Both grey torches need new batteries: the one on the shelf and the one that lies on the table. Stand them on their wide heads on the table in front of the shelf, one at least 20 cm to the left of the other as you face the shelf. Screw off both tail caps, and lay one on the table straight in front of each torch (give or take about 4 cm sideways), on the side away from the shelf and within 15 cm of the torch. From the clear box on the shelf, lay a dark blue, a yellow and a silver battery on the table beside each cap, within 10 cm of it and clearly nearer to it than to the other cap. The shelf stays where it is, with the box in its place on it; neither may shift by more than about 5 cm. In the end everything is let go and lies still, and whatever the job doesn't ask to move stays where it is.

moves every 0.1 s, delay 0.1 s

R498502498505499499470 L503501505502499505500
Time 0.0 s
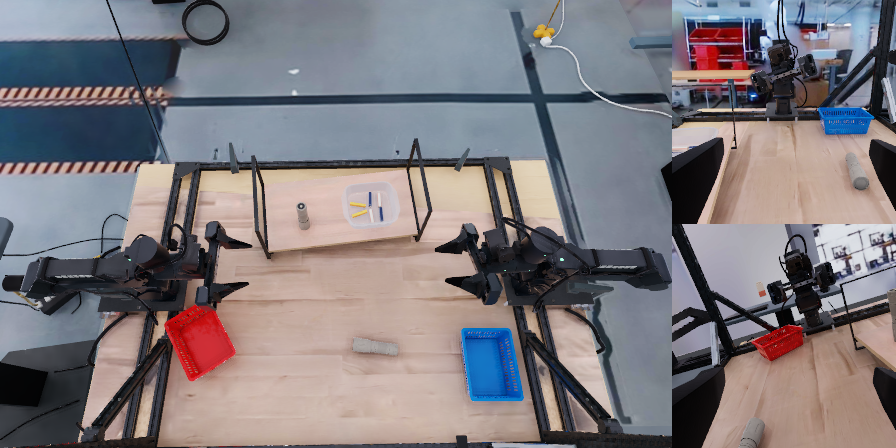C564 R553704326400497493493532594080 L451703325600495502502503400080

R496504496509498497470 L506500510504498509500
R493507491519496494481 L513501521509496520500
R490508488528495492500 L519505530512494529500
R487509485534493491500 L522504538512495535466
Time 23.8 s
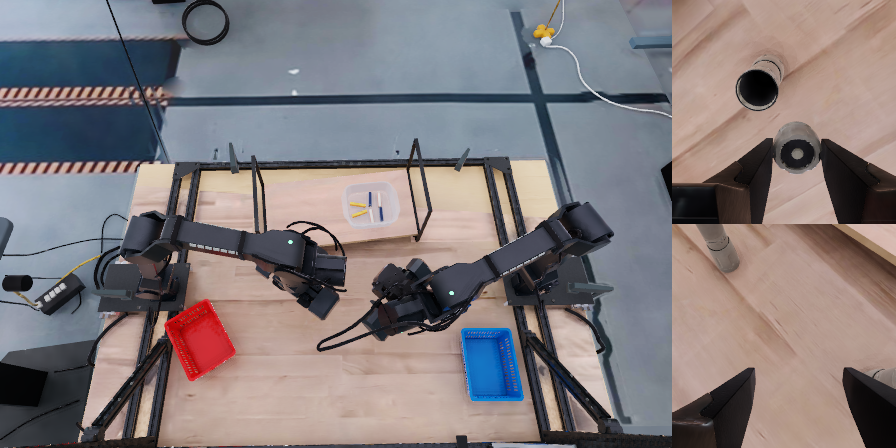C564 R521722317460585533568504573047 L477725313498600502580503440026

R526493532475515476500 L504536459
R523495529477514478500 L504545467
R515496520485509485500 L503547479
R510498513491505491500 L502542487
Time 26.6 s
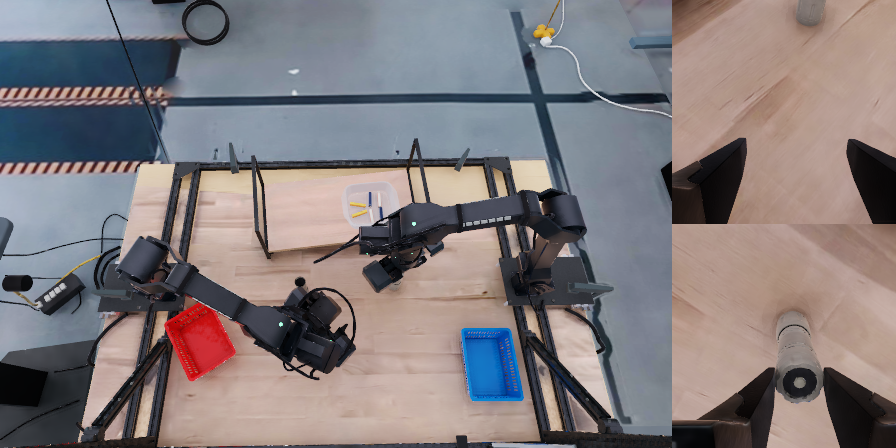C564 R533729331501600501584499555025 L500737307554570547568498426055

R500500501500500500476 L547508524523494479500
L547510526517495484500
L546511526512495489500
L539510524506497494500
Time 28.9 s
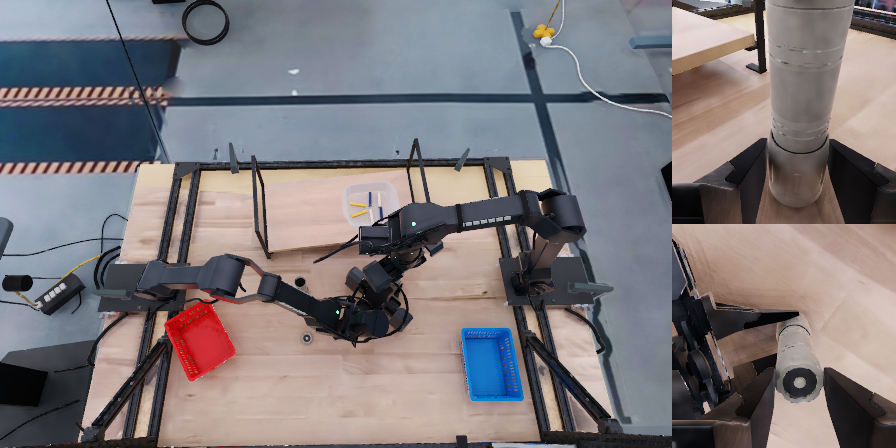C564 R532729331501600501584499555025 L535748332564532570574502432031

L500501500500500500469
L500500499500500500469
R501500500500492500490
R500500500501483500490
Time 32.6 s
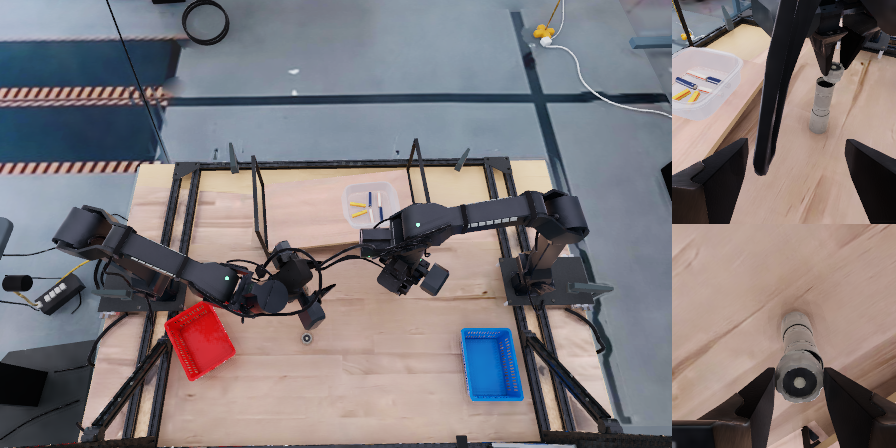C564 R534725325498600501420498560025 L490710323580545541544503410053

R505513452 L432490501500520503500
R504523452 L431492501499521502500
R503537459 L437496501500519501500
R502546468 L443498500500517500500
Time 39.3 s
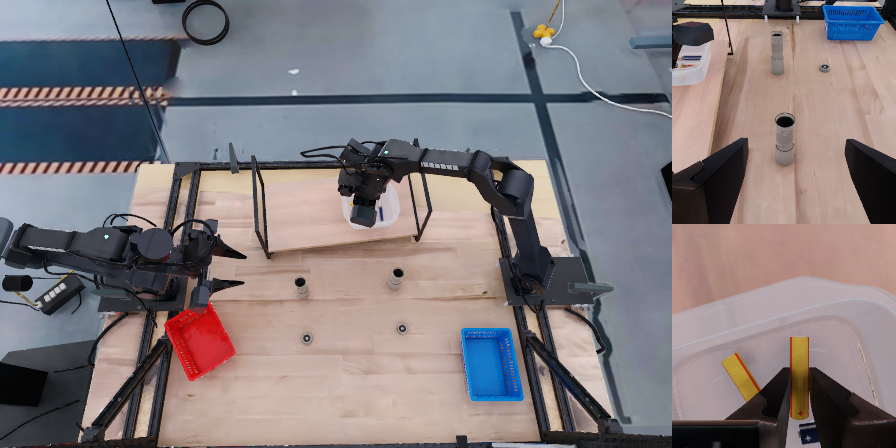C564 R510740382473596507519498598009 L448704323588546504503502400053

R513462494
R517460479500498499492
R519462466499497499492
R522467451499495499492
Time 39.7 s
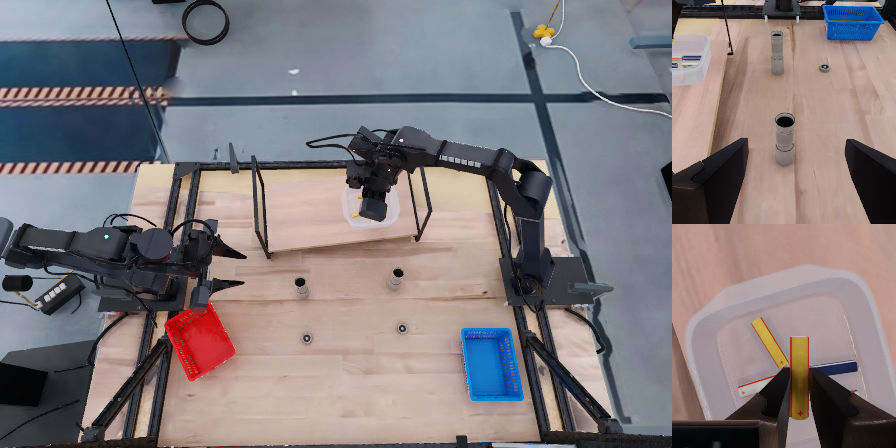C564 R516725377473596507518498598009 L448704323588546504503502400053

R525470445499495499492
R525481439499494499492
R525491438500494499492
R525504437500494499492
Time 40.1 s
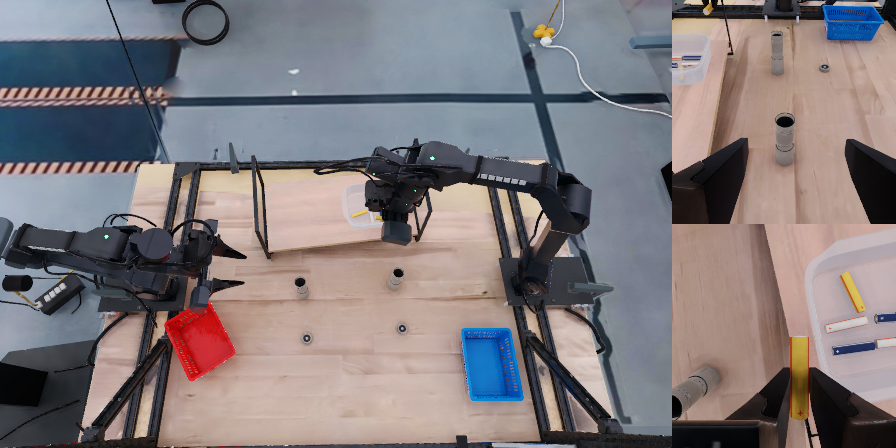C564 R525714355474596504510499600009 L448704323588546504503502400053

R525511436500494500492
R525518437499494500492
R524521438499494500492
R522530443500495501492
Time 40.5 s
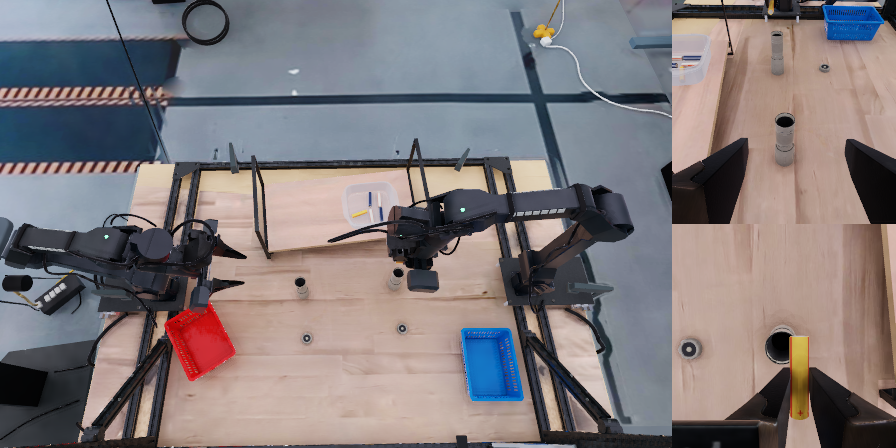C564 R536719329474597501501499600009 L448704323588546504503502400053

R520539447500495501492
R520546450500495500492
R519547451499495501492
R515546460499497501492
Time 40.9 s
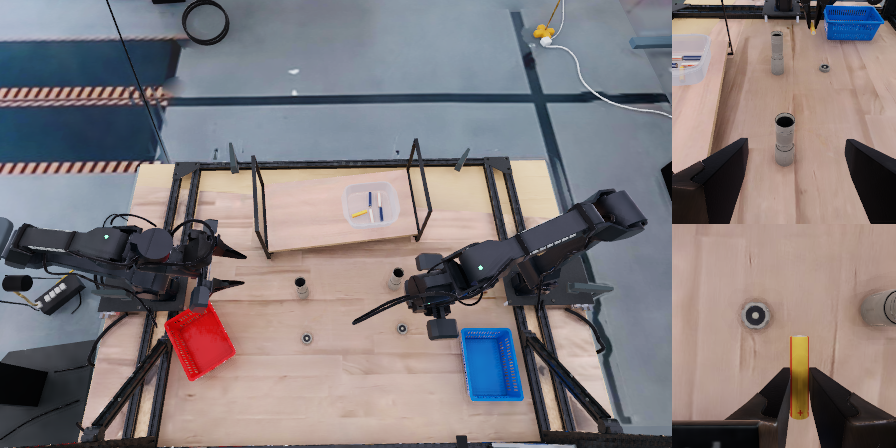C564 R545735308473596499493499600009 L448704323588546504503502400053

R512543468500497501492
R506534483
R502525493
R500514500
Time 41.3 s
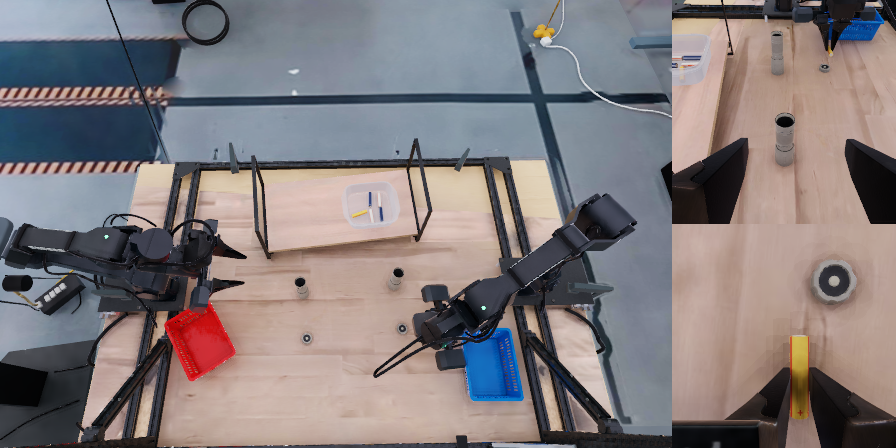C564 R549751297472596498490499600009 L448704323588546504503502400053

R500507500
R500503500
hold
hold
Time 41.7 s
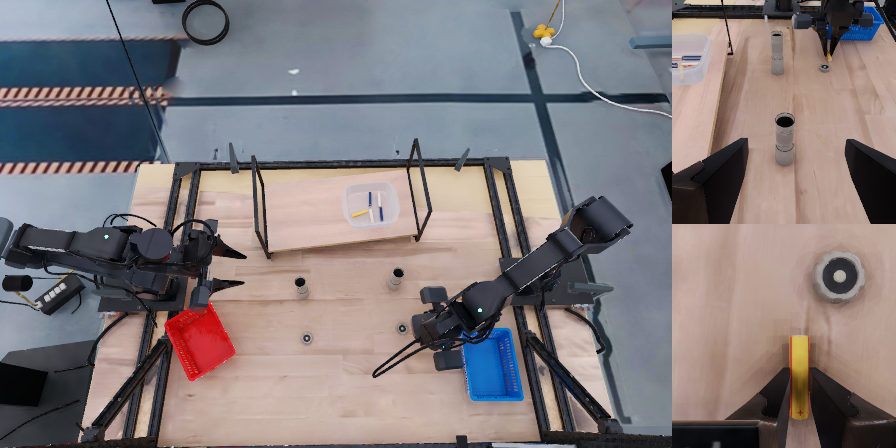C564 R549753297471596498490499600009 L448704323588546504503502400053

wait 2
R501500501500500499514
R501501501500500499511
R501494501500501500508
R501488502500502500500
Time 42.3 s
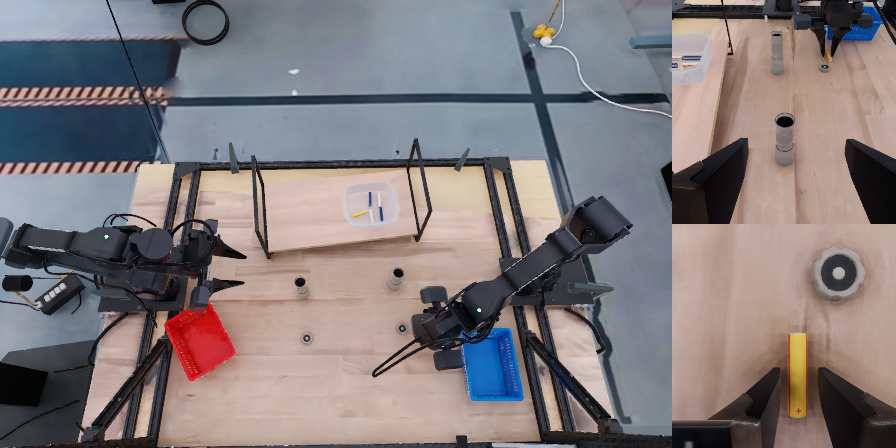C564 R550753297472596499491499600019 L448704323588546504503502400053

R499475512499510500500
R496465522499518500500
R490456535499528500500
R487453543499535499500
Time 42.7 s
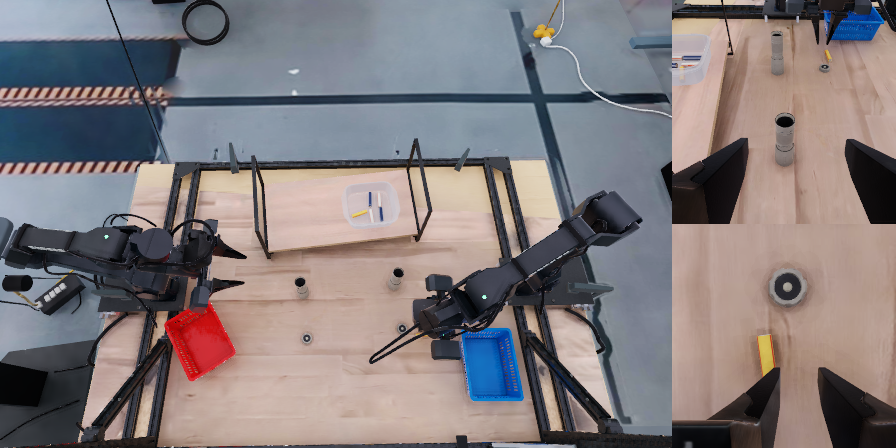C564 R548742304472596503508499600019 L448704323588546504503502400053

R485454548499539499500
R484455549499539499500
R482463554500539500500
R481470557500539500500
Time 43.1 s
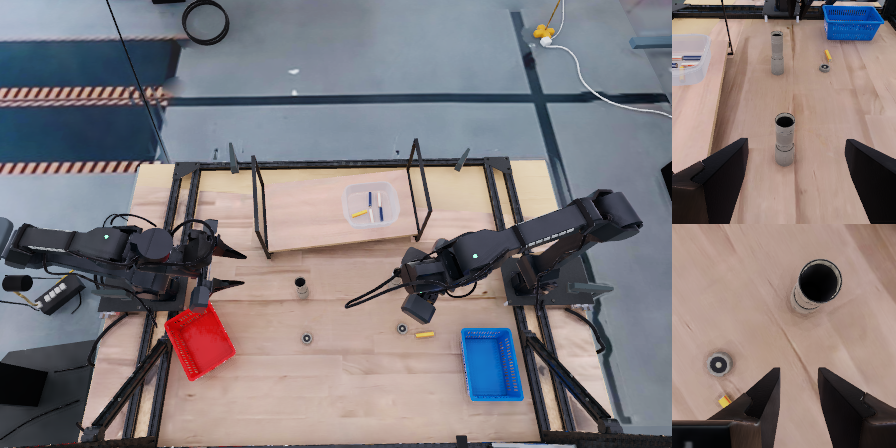C564 R541724323479596516558499582019 L448704323588546504503502400053

R479478560500539500500
R479482561500540501500
R479489562500536501500
R479494562500533501500
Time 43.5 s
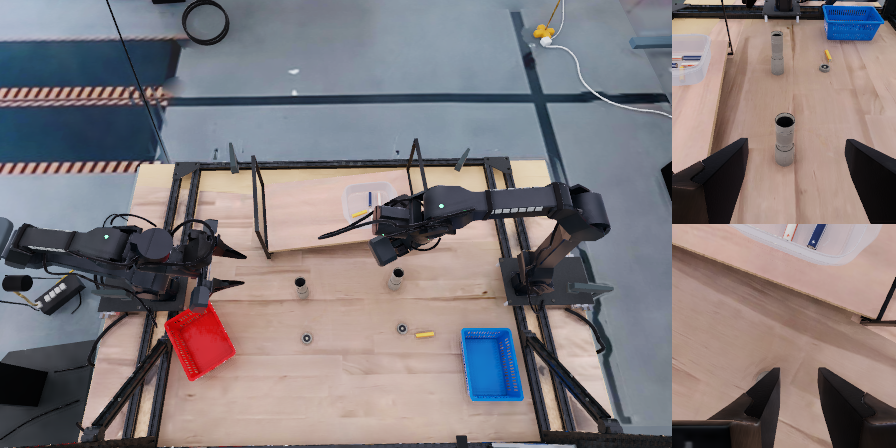C564 R533716348490596526592499539019 L448704323588546504503502400053

R478507560500524500500
R478517559501518500500
R480523552500512500500
R482522548500510501500
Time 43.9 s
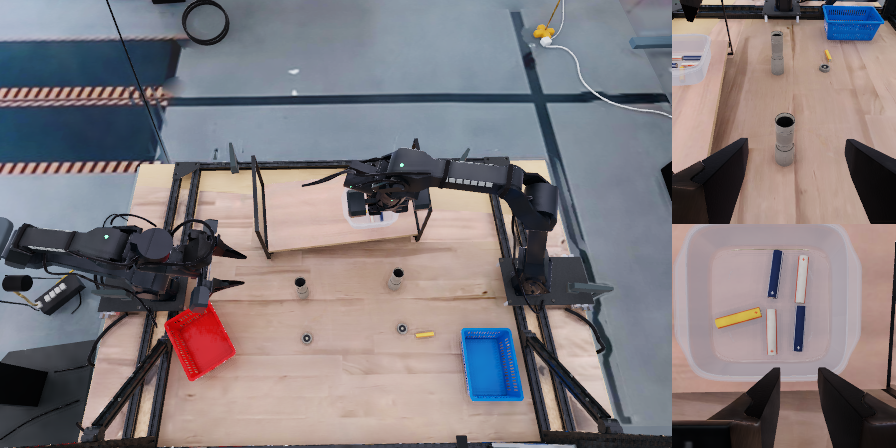C564 R524721373499596528600499507019 L448704323588546504503502400053

R487516533500506501500
R491510521501504500500
R495503508
R498500504
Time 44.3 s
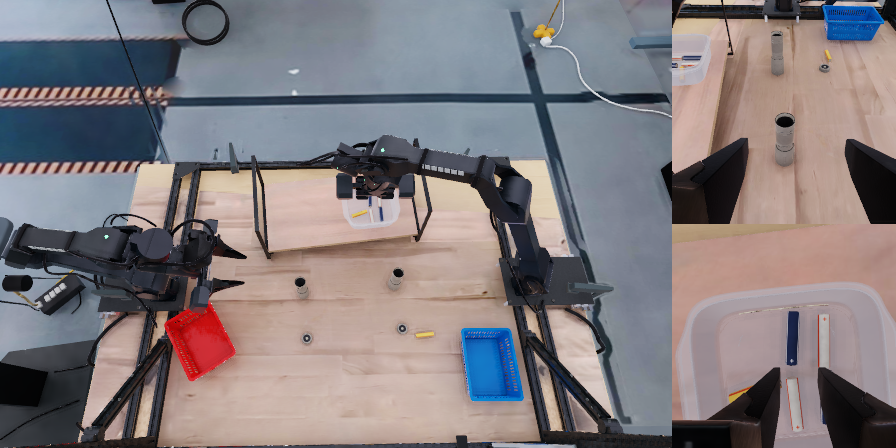C564 R519727384501596529600499500019 L448704323588546504503502400053

hold
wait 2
R500506501
R500513503500501501500
R500522506500503501500
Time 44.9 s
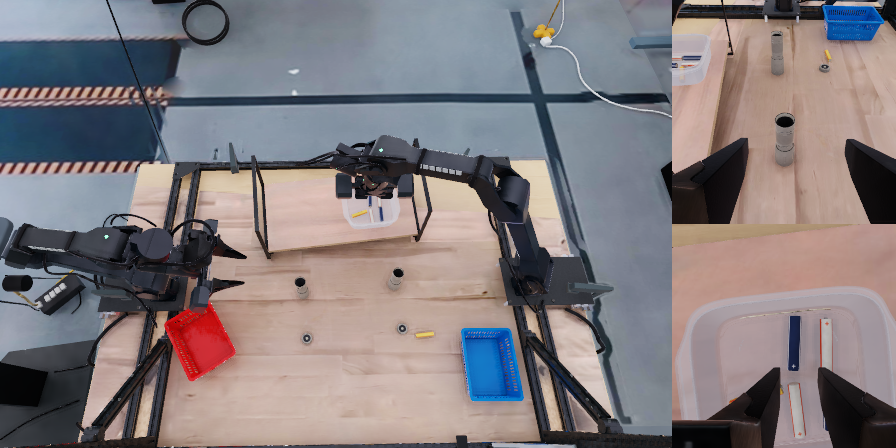C564 R519728385501596529600499499019 L448704323588546504503502400053

R499527508500504500500
R499524507
R499519505
R499512503
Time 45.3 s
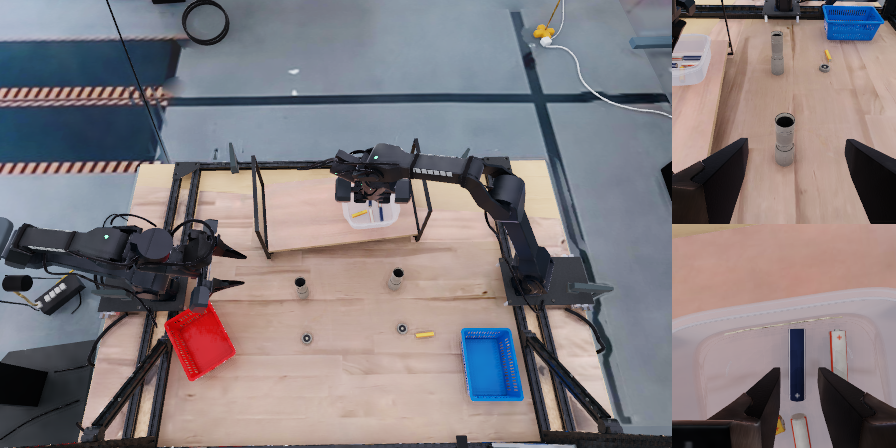C564 R519738388502596529600499495019 L448704323588546504503502400053

R499509502
R500503502500500500481
R500501501500500500481
R500499500500500501492
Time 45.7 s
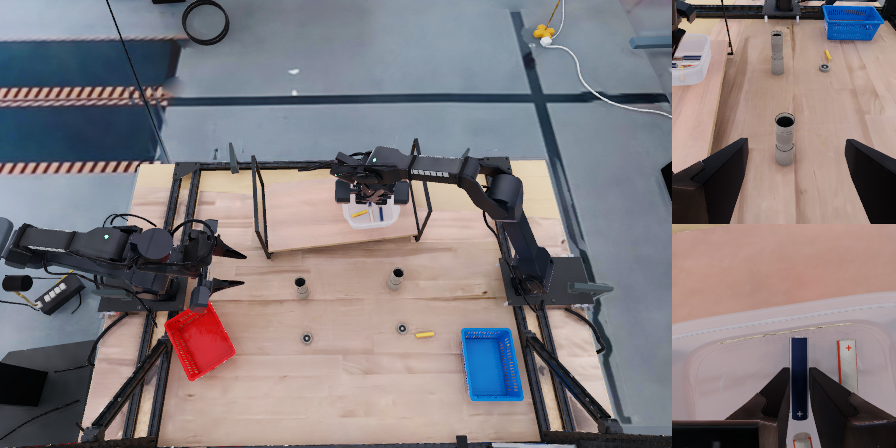C564 R519741389502596529600499495009 L448704323588547504503502400053

R499500499500500501492
R500500500500500500492
hold
hold
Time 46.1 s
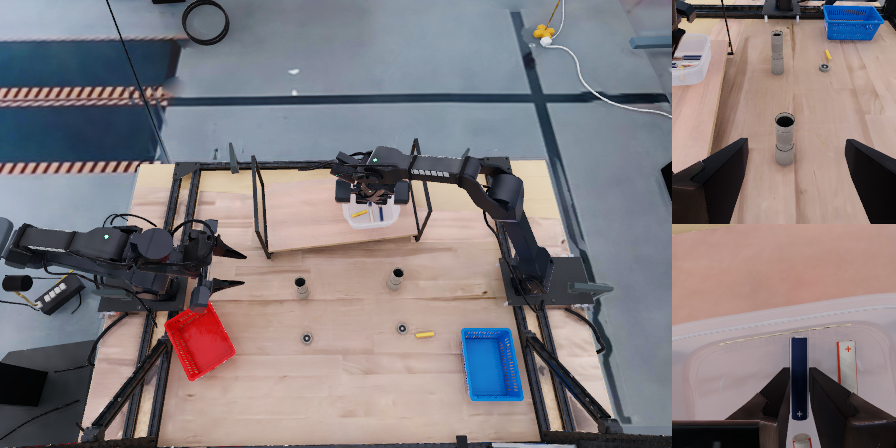C564 R519741389502596529600500495009 L448704323588547504503502400053

hold
R499492498
R499486495
R499473489500499500492
R499463484500497500492
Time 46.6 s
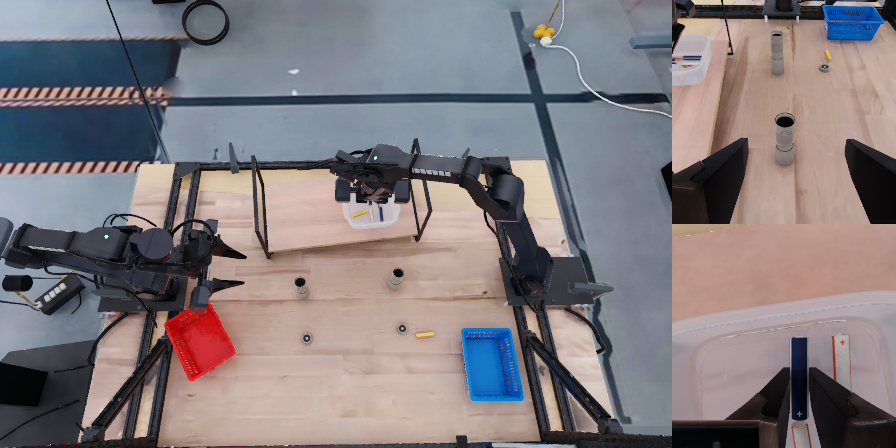C564 R519737387502596529600499495009 L448704323588546504503502400053

R492468469499487500492
R486479457499478500492
R479493442499468500492
R476500434498463499492
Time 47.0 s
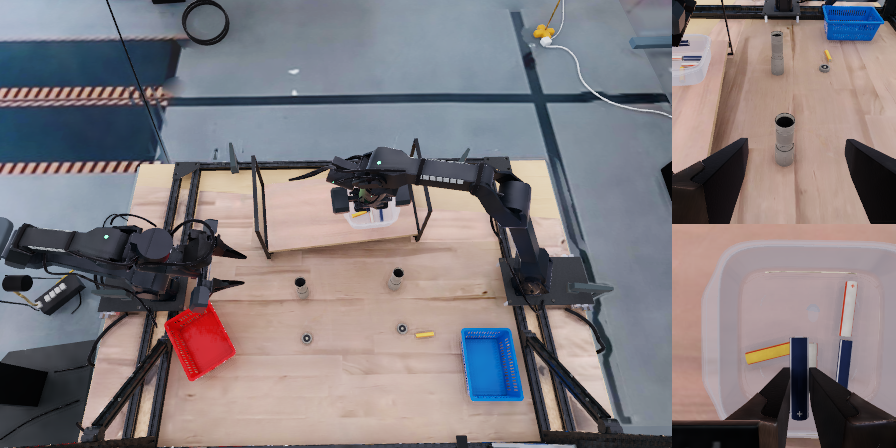C564 R515727373496596527599499517009 L448704323588546504503502400053

R475502432499460499492
R475502432500459500492
R475502432500459501492
R475503431500460500492
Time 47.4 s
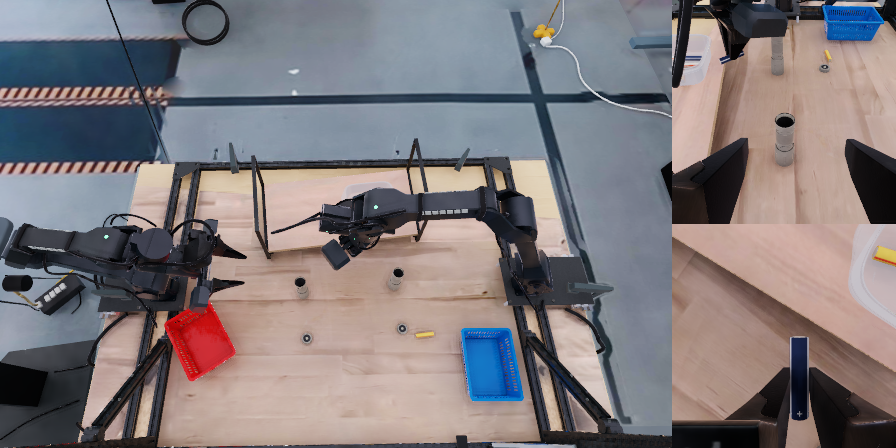C564 R505728345484597520575499567009 L448704323588546504503502400053

R476510434501461501492
R477516436501463501492
R477527439501464502492
R478533441501465502492
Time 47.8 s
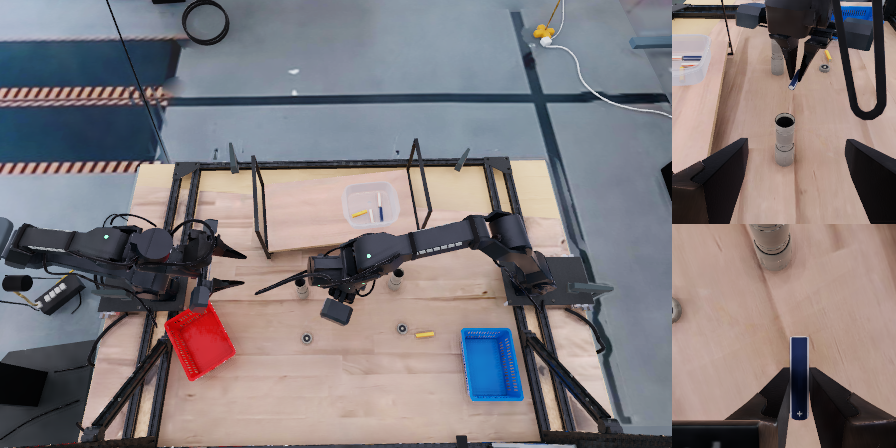C564 R496733317475597508530499595009 L448704323588546504503502400053

R481536451501472502492
R485536460501477502492
R491529479501488502492
R495523492500495501492
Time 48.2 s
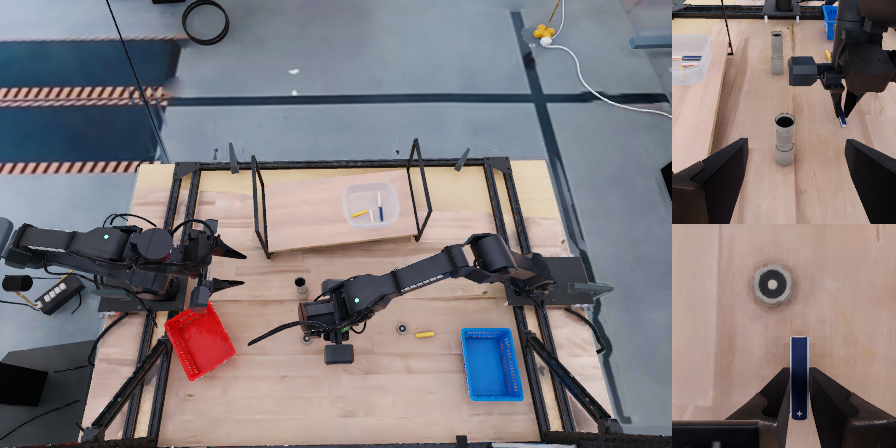C564 R490747299472596499493499600009 L448704323588546504503502400053

R499514499
R500508499
R500502500
hold
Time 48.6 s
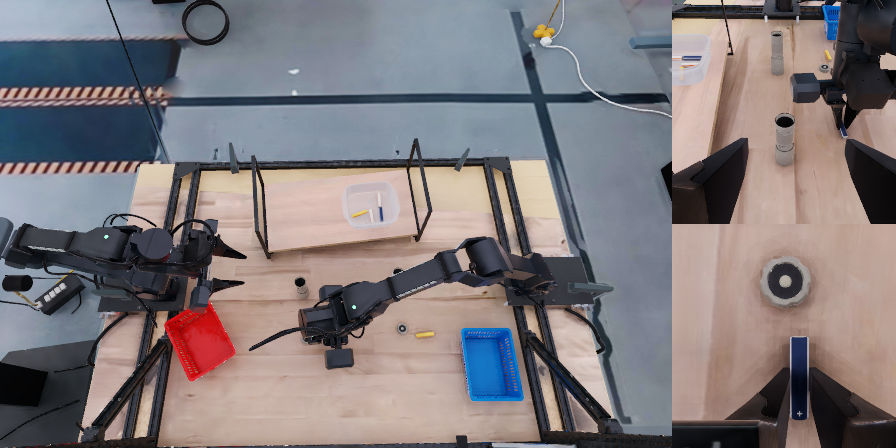C564 R489752298471596499491498600009 L448704323588546504503502400053

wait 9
R500500501500500500514
R500500501500500500510
R502494502500501499508
R504489504
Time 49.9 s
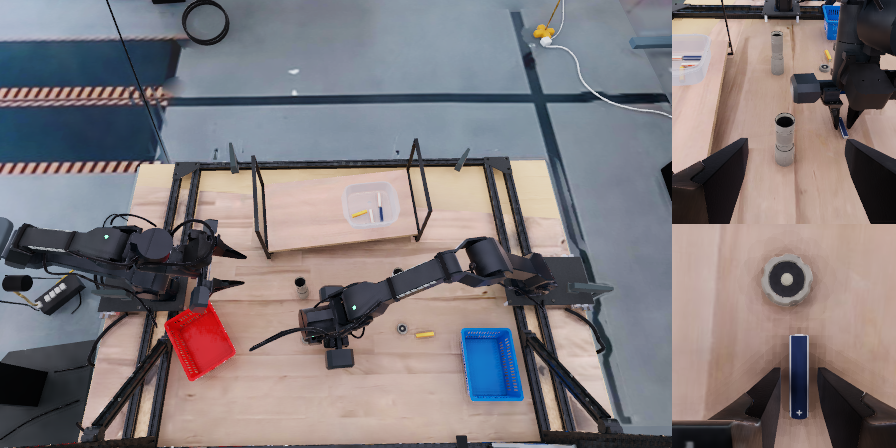C564 R490753298472596499491499600019 L448704323588546504503502400053

R509479517499510499500
R515473527499517499500
R520470545498527497500
R523470555497533497500
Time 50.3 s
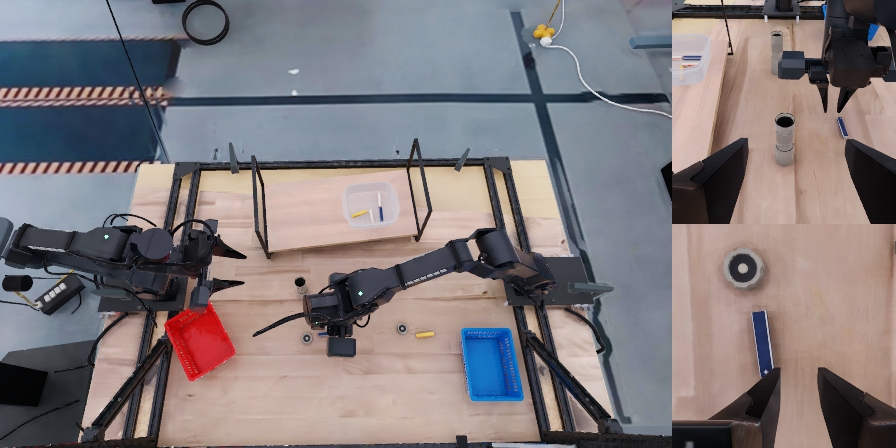C564 R494744306474596502507500600019 L448704323588546504503502400053

R525474561496537497500
R525478561497538496500
R526481562497538496500
R526482563497538497500
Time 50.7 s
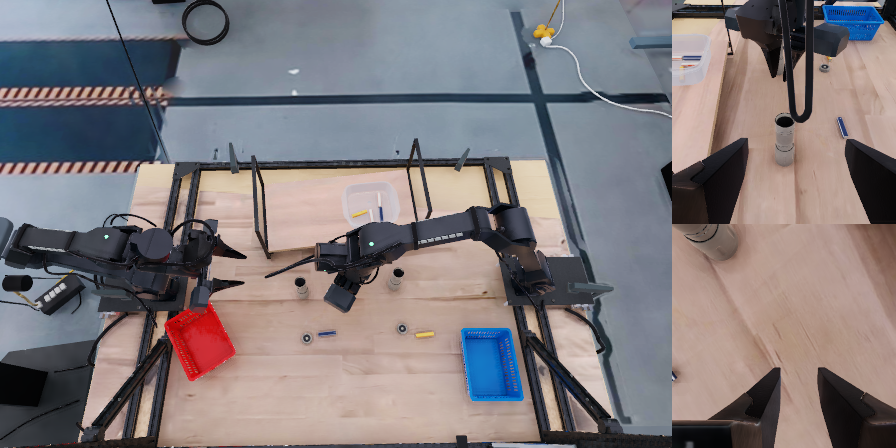C564 R503734331482598510555502583019 L448704323588546504503502400053

R526484564497539498500
R527488565498540497500
R525491560499538498500
R523494556499535499500
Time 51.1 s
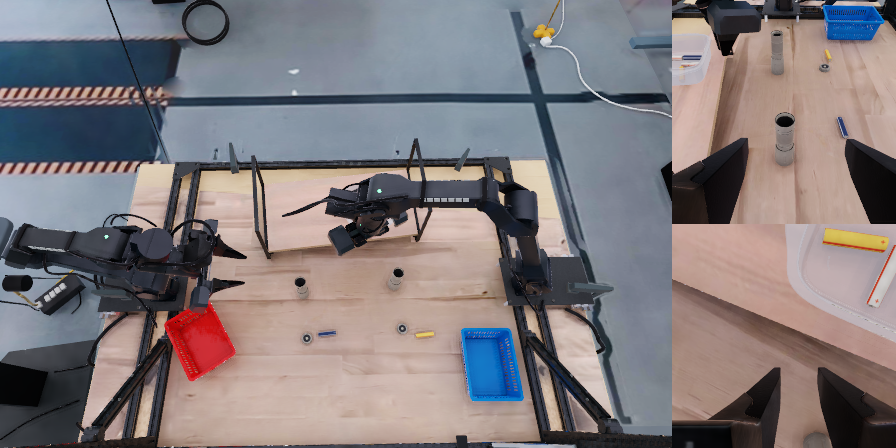C564 R514729357493599514591500542019 L448704323588547504503502400053

R517497540499525499500
R511498526500516499500
R504498511500507500500
R500498504
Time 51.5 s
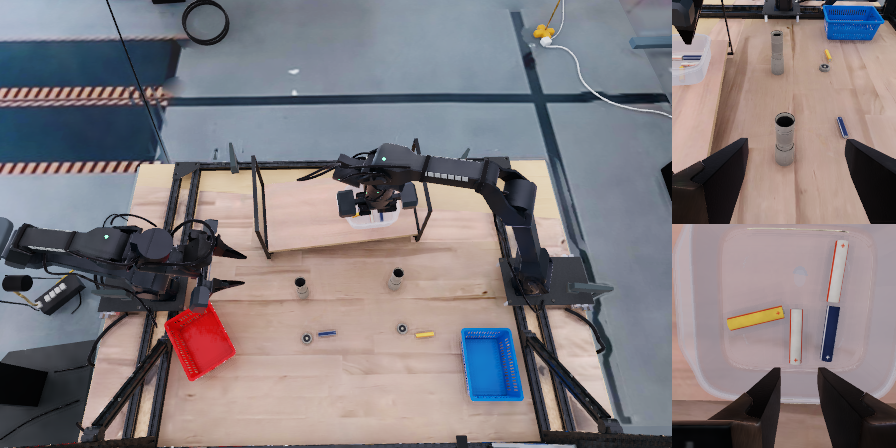C564 R520728372499599515599499512019 L448704323588547504503502400053

hold
hold
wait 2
R500506501
R499512502
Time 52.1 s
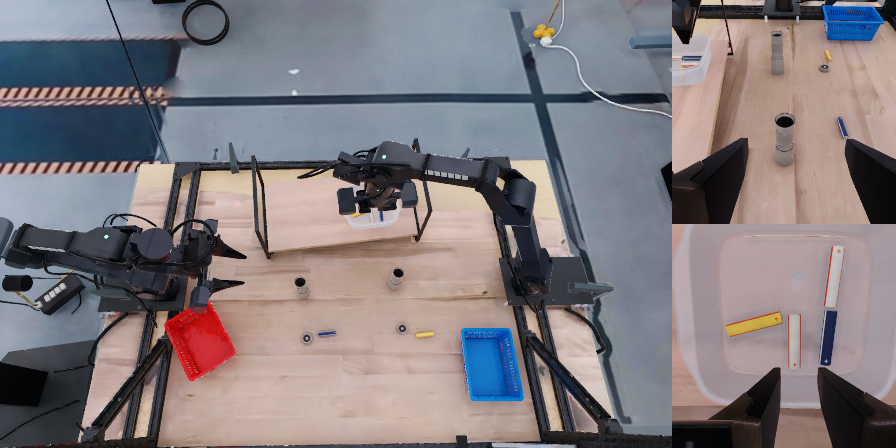C564 R520728373499599515599499511019 L448704323588546504503502400053

R498522503
R498528503
R498525503
R499520503
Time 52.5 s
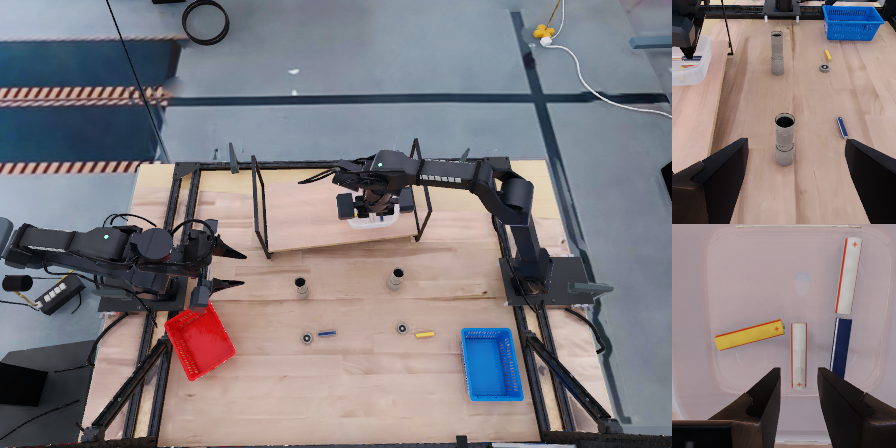C564 R519736374499599515599499510019 L448704323588546504503502400053

R500513502
R501509502
R500504501500500500481
R500502501500500500481
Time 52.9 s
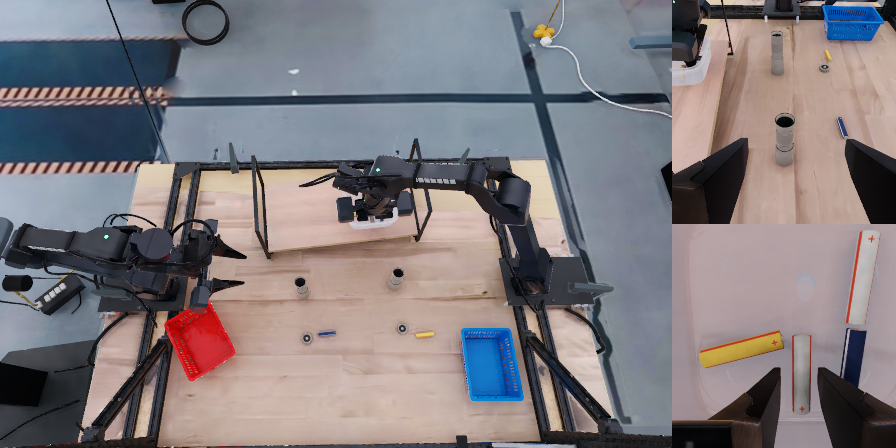C564 R519741374499599515599499510014 L448704323588546504503502400053

R500500501501500500492
R500500500500500500492
R500500500500500500492
hold
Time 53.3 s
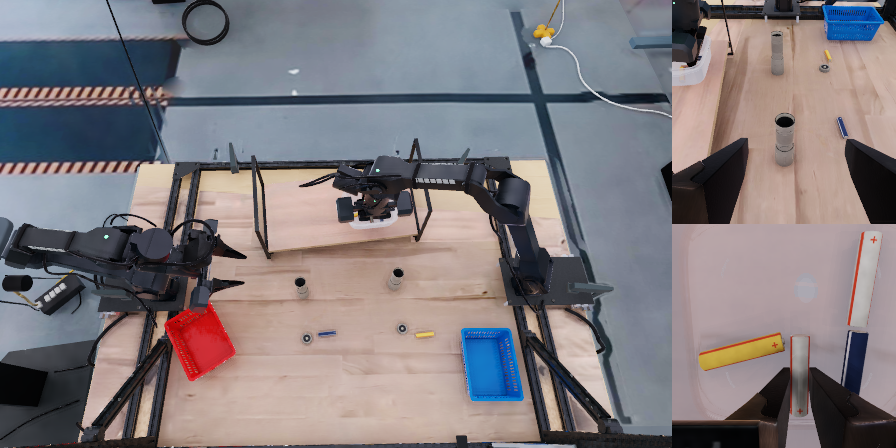C564 R519741375499599515599499511009 L448704323588546504503502400053

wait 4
R501493501
R501485501
R500472501
R501461501500498500492
R504463484500490500492
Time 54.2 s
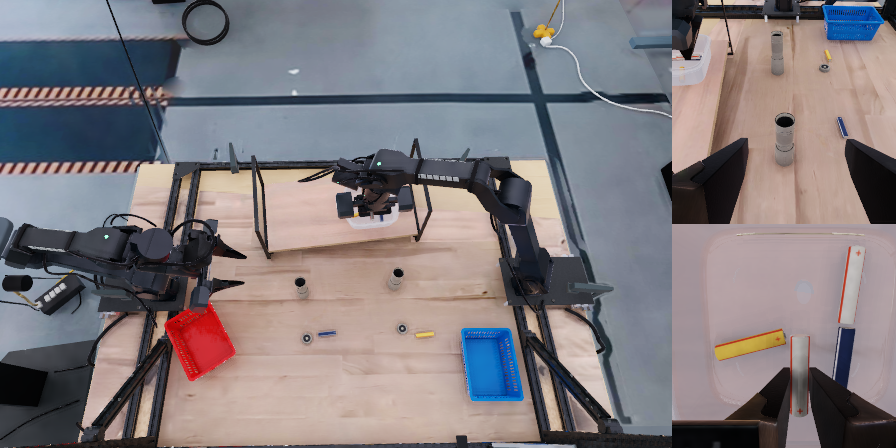C564 R519734375499599515599500511009 L448704323588546504503502400053

R507471469500483499492
R508481449500474499492
R510486437500469499492
R511492430500466500492
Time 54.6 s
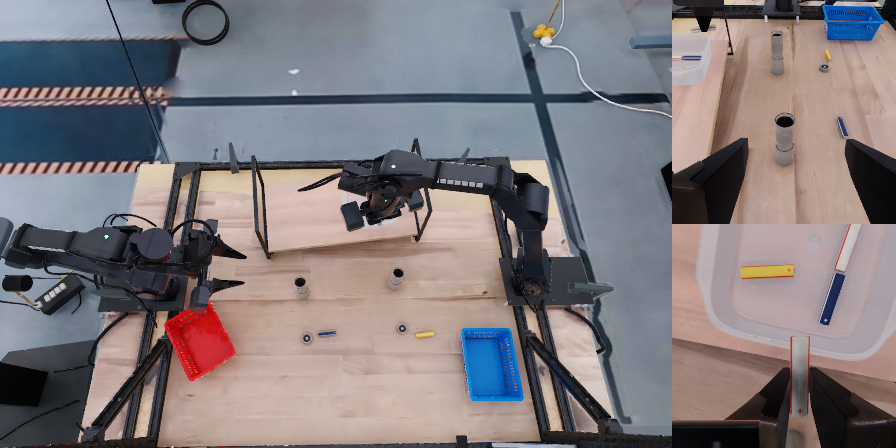C564 R522722360496599514593498537009 L448704323588546504503502400053

R510495430500465500492
R510497430500465500492
R510498430500466500492
R513504434500467500492
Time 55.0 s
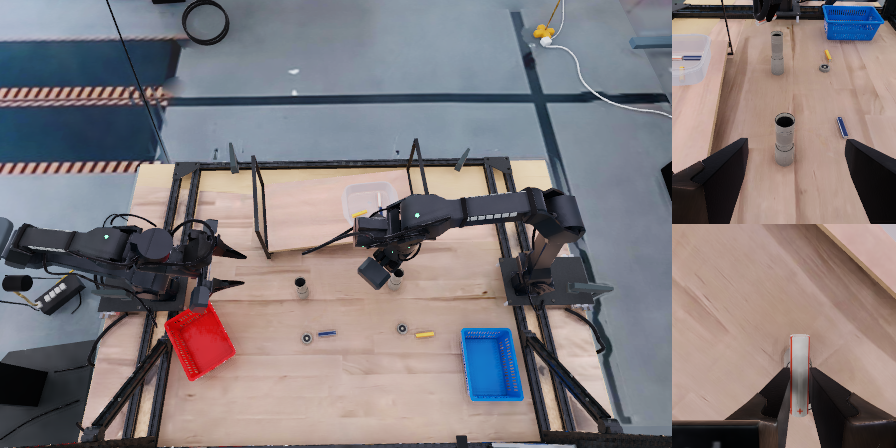C564 R526720331490599510564499577009 L448704323588546504503502400053

R516510437501468500492
R524524446500471500492
R529535454500474500492
R534544460500475500492
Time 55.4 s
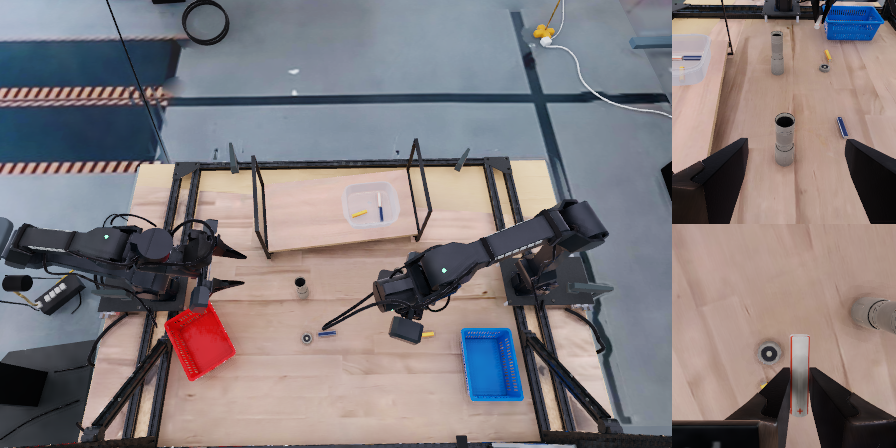C564 R534726307487599505526499596009 L448704323588546504503502400053

R536547461501475501492
R530545468500480501492
R524542474500484500492
R513533486500492500492
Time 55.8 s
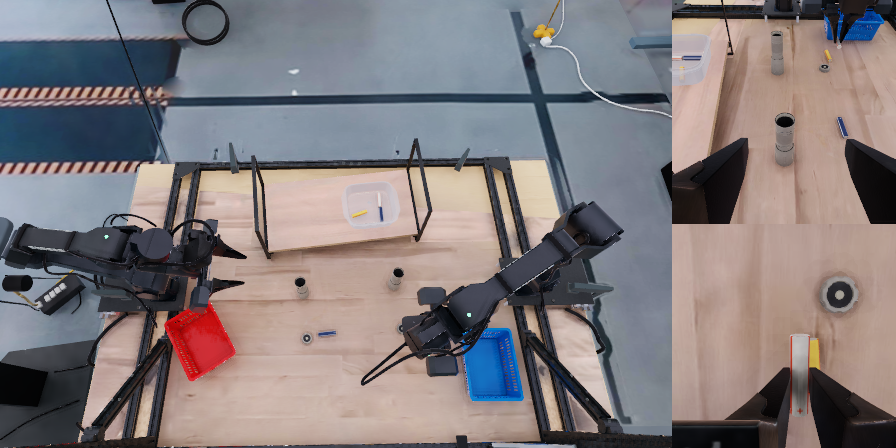C564 R548744293485599501496499600009 L448704323588546504503502400053

R506526494500496500492
R500515500
R500508500
R500503500
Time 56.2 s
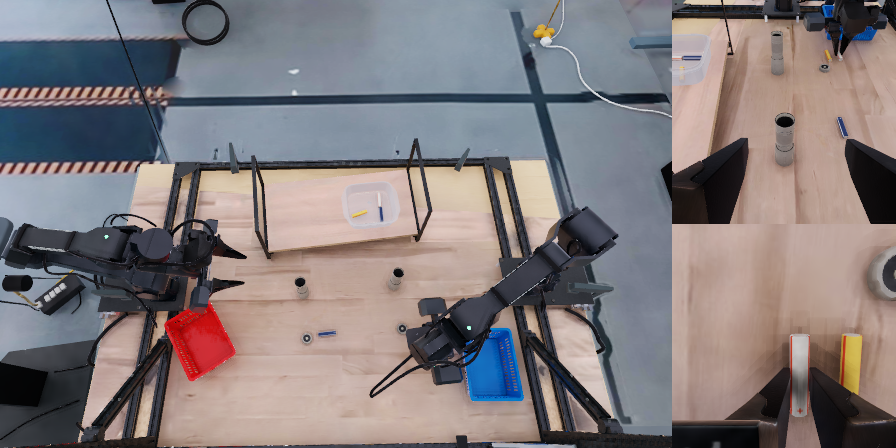C564 R550753290485599500490499599009 L448704323588546504503502400053

hold
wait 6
R501500500500500500514
R500500500500501500511
R500494501500500500508
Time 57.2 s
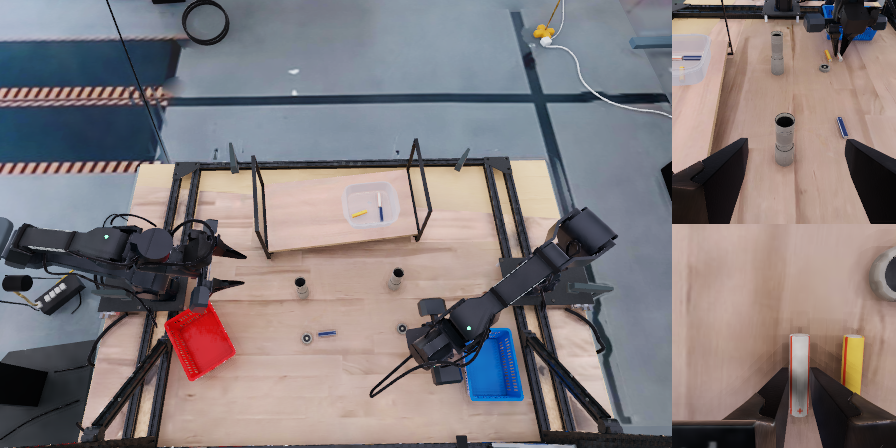C564 R550753290485599500490499599015 L448704323588546504503502400053

R500488502
R497475511
R494465521500498500500
R488457533499497501500
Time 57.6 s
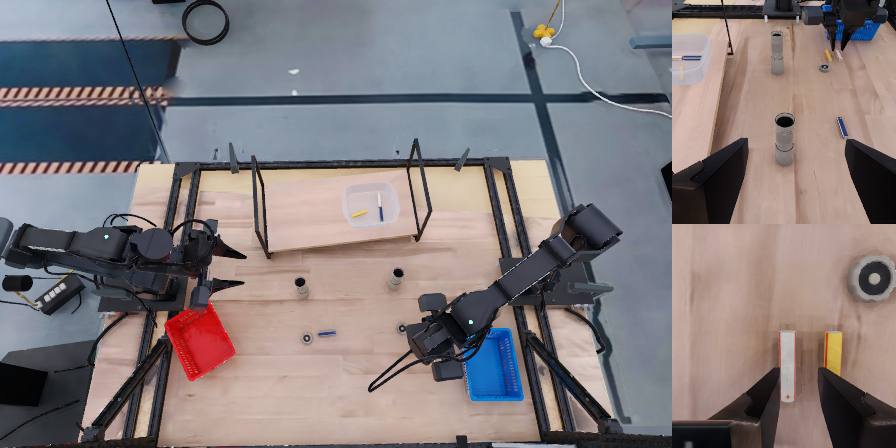C564 R549745294485599500490499599019 L448704323588546504503502400053

R487455541499496500500
R483455546499496500500
R482457548499496500500
R480468552499495501500
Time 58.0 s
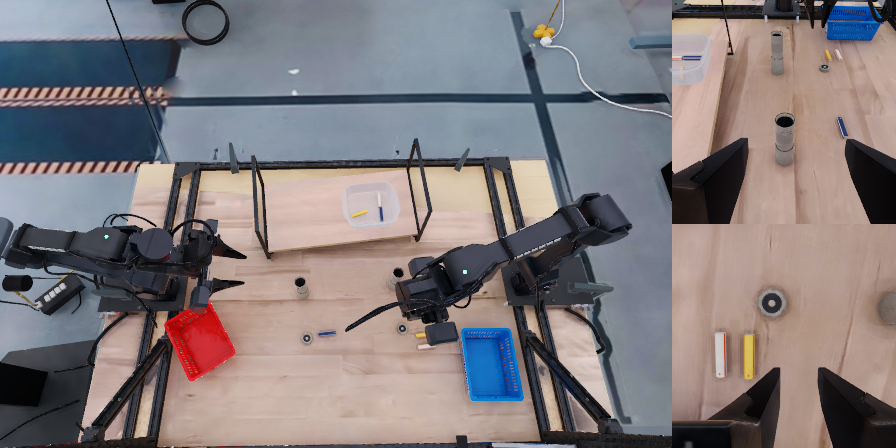C564 R543730309486599498485500599019 L448704323588546504503502400053

R479477555499495503500
R477490559500495503500
R476496561500495503500
R475500563500494503500
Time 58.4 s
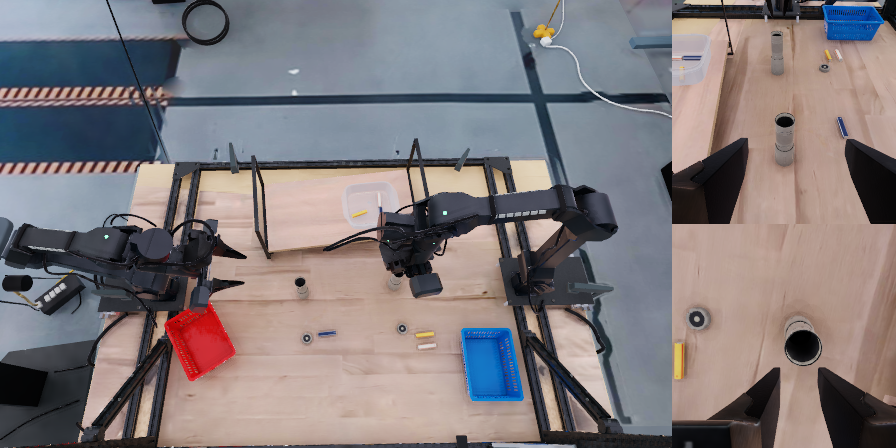C564 R534722332484599495479502598019 L448704323588546504503502400053

R475500563500494504500
R475504562501495504500
R474505561501495505500
R477507556501495505500
